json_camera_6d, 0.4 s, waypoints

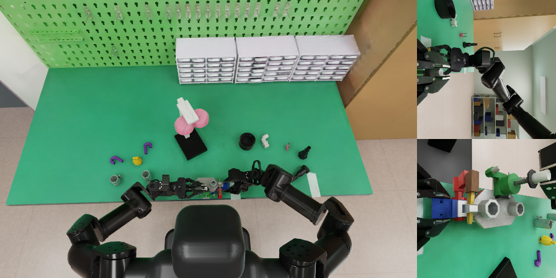R 87 233 1251, -67 34 66, -2 -90 44, 32. L -23 215 1116, 100 -2 1, 2 89 -45, 12. Camera 1248, 0 -45 -89
{"right": {"position": [0.087, 0.233, 1.251], "rotation": [-0.739, -0.286, -0.610, -0.020, -0.896, 0.444], "gripper": 0.032}, "left": {"position": [-0.023, 0.215, 1.116], "rotation": [0.005, -0.448, -0.894, 0.020, 0.894, -0.447], "gripper": 0.012}}

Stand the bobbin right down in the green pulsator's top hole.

{"right": {"position": [0.087, 0.233, 1.251], "rotation": [-0.745, -0.275, -0.608, -0.030, -0.896, 0.443], "gripper": 0.018}, "left": {"position": [-0.023, 0.222, 1.131], "rotation": [-0.005, -0.446, -0.895, 0.027, 0.894, -0.446], "gripper": 0.000}}
